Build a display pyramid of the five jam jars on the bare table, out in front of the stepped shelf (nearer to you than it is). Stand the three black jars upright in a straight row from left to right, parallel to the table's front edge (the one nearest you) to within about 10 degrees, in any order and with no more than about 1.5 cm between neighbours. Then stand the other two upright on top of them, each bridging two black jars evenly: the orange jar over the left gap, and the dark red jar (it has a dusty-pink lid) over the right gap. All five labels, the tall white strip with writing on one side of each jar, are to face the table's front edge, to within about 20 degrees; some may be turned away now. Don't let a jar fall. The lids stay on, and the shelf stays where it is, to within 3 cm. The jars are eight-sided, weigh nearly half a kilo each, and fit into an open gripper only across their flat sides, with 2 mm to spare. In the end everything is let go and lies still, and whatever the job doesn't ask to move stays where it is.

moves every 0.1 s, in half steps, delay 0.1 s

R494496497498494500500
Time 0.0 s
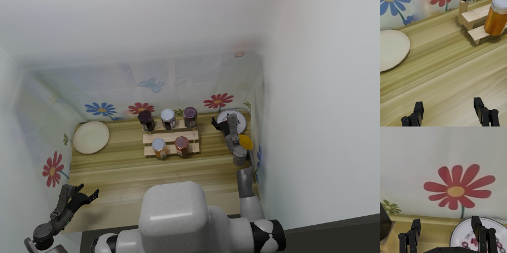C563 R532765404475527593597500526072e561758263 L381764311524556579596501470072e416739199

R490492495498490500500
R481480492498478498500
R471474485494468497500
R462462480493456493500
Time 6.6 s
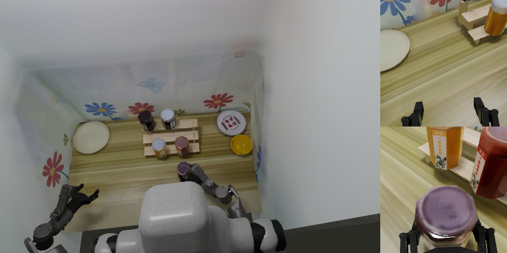C563 R484798341429543556562499579070e573751237 L381764311524556579596501470072e416739199

R498492502
R498494502
hold
hold
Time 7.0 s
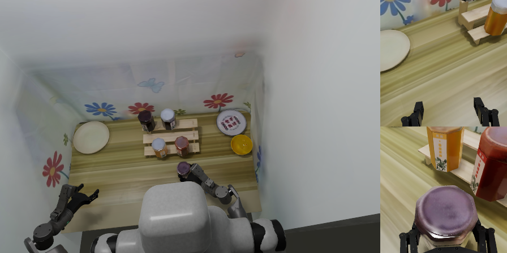C563 R484797341429543556562499579070e573751237 L381764311524556579596501470072e416739199

hold
R500504500
R500510500
R500516500
R500516500
R500510500500502500514
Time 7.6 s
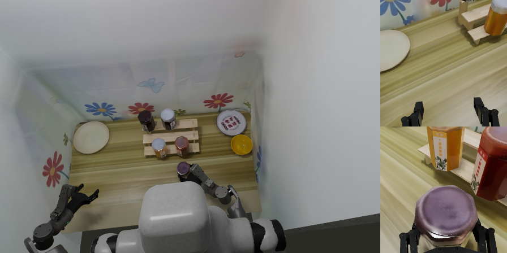C563 R483798341429542556562499579070e572751238 L381764311524556579596501470072e416739199

R502506498
R502506496
R505512494
R505514494
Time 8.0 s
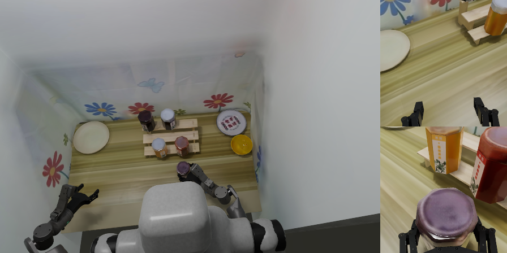C563 R483798342429541557562499578071e572751238 L381764311524556579596501470072e416739199

R505512494
R509504493
R513498489
R522490482
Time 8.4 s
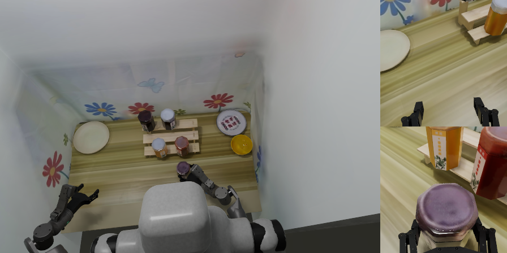C563 R484799340429542557562499578072e573750236 L381764311524556579596501470072e416739199

R528484479
R535480474
R537476470
R529482475
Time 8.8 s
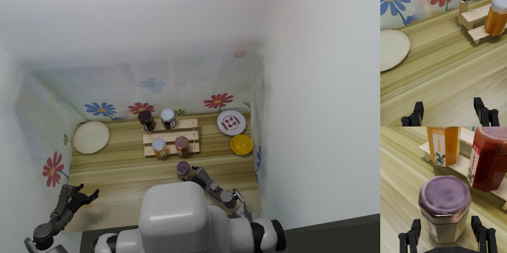C563 R491795336429542557563499578072e578747232 L381764311524556579596501470072e416739199

R520488484
R509494493
R504496498
hold
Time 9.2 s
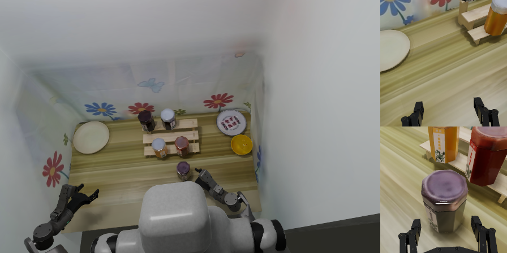C563 R493794333430542557562499578072e580744229 L381764311524556579596501470072e416739199

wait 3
L503498508500502500500
L506498515500504500500
L516494536502510500500e458480502
L523492551502514498500e441476508
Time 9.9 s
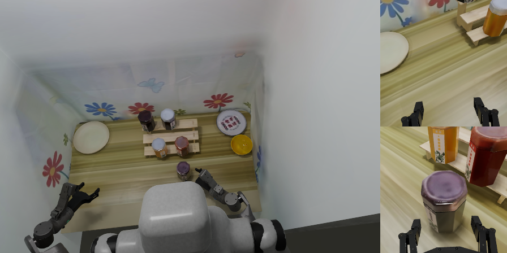C563 R493793333429542557562499578072e580744229 L382763315526555579595501468072e412739201

L535494568502522498500
L541490585504524498500
L549482604506528499500
L553480612506530497500e402484590
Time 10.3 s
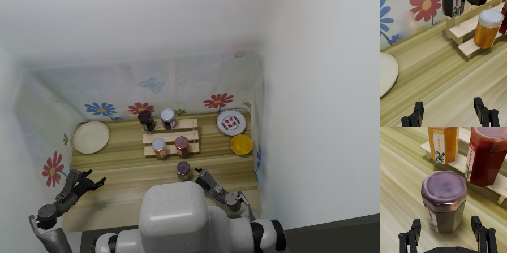C563 R493793334429542557562499578072e580744229 L390761331540553575588501452072e397737211

L554480616504532496500e401474602
L552484614502532498500
L552480616504530496500
L550478618506530497500
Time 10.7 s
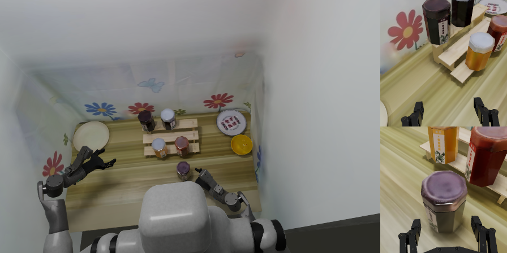C563 R493793334429542557562499578072e580744229 L400758351555550567577500436072e383734230

L550478616506532497500
L552476618504532496500e488476656
L547474611504528496500e506476651
L543474605504526496500
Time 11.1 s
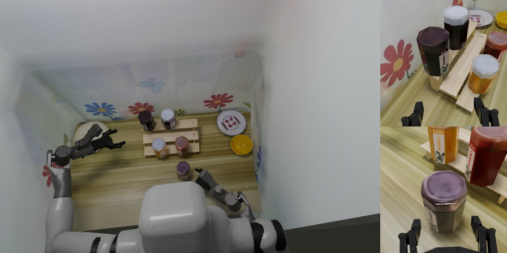C563 R493793334429542557562499578072e580744229 L412754376572546552559500419072e379730261

L537480586504520496500
L531480572502516496500
L517488546500510496500e513464564
L513488532502506498500e502466538
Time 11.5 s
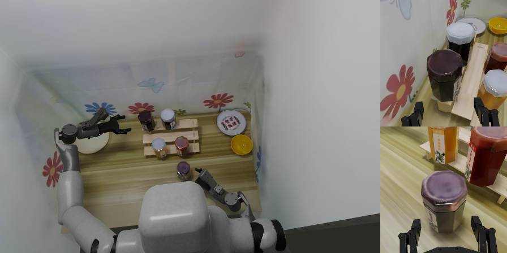C563 R493793334429542557562499578072e580744229 L418751389579543544549500413072e383727280

L499502512
hold
hold
hold
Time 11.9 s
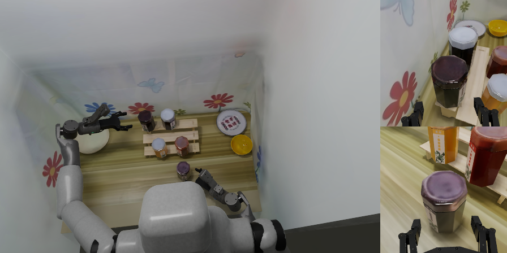C563 R493793334429542557562499578072e580744229 L419751391579543543547501412072e384724284

hold
L514518501500498500500
L526534505
L544554507498496498500
L551562511
L551552511e512512503
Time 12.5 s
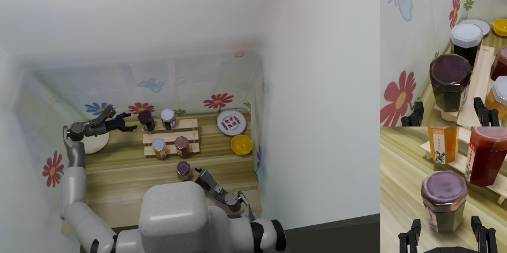C563 R493793334429542557562499578072e580744229 L424758393578543545550501413072e386726284

L541534514e507500509
L529518515
L529508515
L528506517
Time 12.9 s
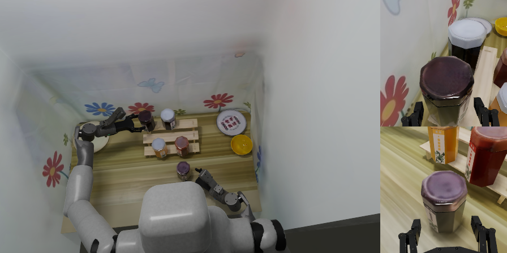C563 R493793334429542557562499578072e580744229 L432764396578543545550500413072e388728286

L526506517
L521506512
L515504510
L508502505500498502460
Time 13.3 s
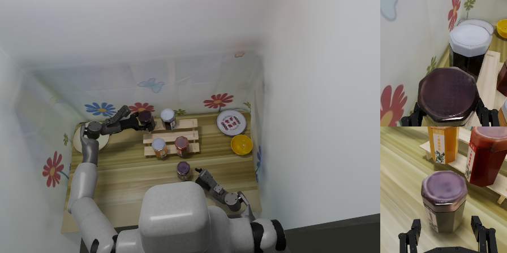C563 R493793334429542557562499578072e580744229 L437765399579542545550500413072e391728289

L502500502500498502460e492496497
L500500498500500500460
L498502498500500500460
L498500500500500500460
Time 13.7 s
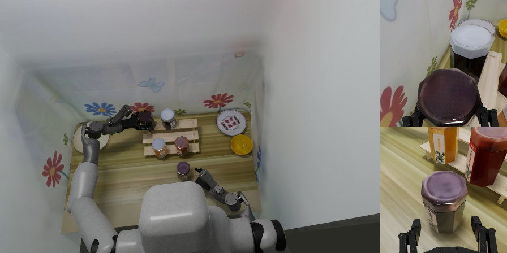C563 R493793334429542557562499578072e580744229 L438765399578543546550500414070e391728289

L500500500
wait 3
L501492494
L503482490
L510458479500496500490
L517436470502492498490
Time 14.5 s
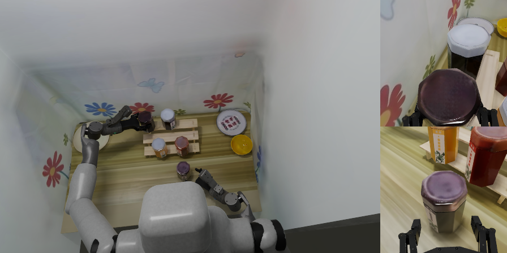C563 R493793334429542557562499578072e580744229 L438763397577545546552499415070e387728284

L533424439504492498490
L543430416504492498490
L555446393504492498490
L559462383502492500490
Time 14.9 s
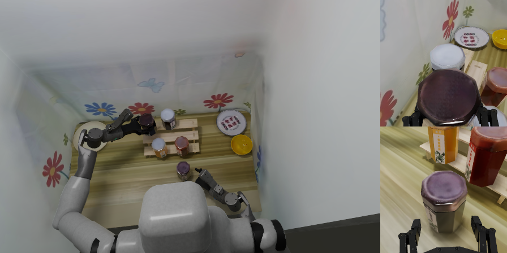C563 R493793334429542557562499578072e580744229 L445750383573543553559500419070e380728269

L561480376500492500490
L559488378502492500490e487504394
L559508378502492500490e497506393
L559518380502490498490
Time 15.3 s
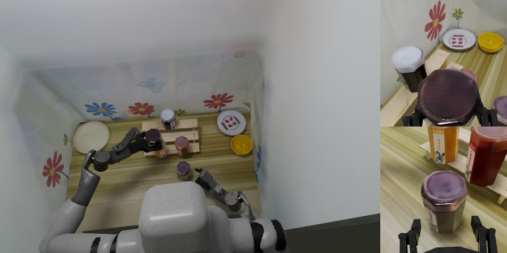C563 R493793334429542557562499578072e580744229 L455749362569544558564501423070e376728251

L551550393500488498490
L548572405498488498490
L533602435496488498490
L525616456498490496490
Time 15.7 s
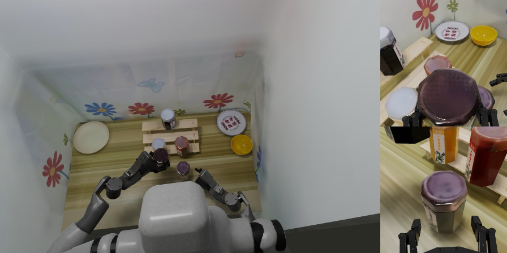C563 R493793334429542557562499578072e580744229 L464763342562543565571502430070e378730232

L510624481498488496490e546544463
L507624491496488496490e553552473
L504600498498490496490
L502580500500492498490
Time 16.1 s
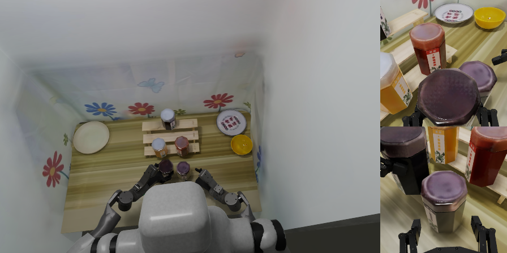C563 R493793334429542557562499578072e580744229 L465785339558544569576501435070e385736226

L502548504
L504528504
L503506506
L504498504
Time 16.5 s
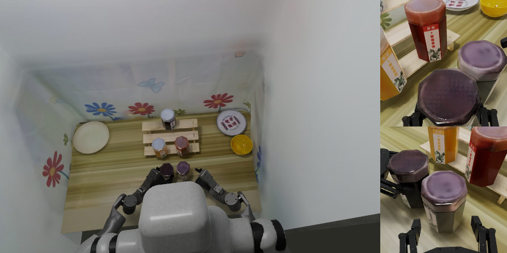C563 R493793334429542557562499578072e580744229 L465796339556544570578501437070e389740226

L504490504
L504490504
L504490504
L504490504
L504492504
L502494502
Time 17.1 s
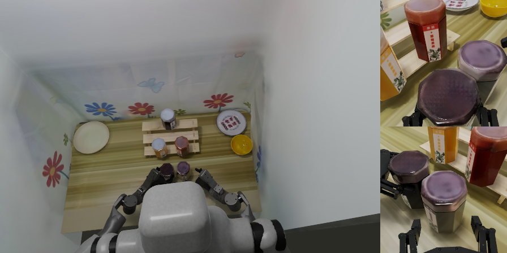C563 R493793334429542557562499578072e580744229 L465796339556543570578501437070e389740226

hold
hold
hold
hold
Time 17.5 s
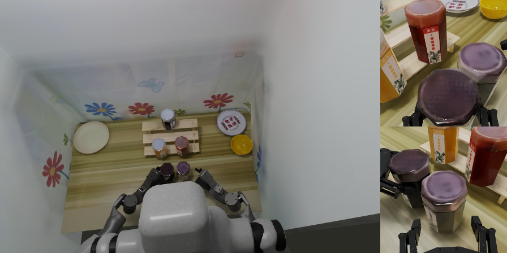C563 R493793334429542557562499578072e580744229 L465795339556543571578501437070e389740226

L506502501
L512502501
L510508501
L502512500
L498514500
L500514500
